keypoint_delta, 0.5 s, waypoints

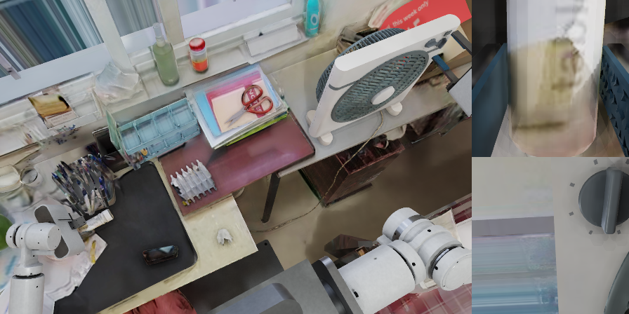R 571 796 665, -45 0 89, -5 100 -2, 85. L -492 1189 263, 10 96 27, 53 18 -83, 34. Camera 1217, 0 92 40, 100 0 0

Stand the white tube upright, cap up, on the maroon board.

R500500500499505500501496501 L508492497496499505505501495
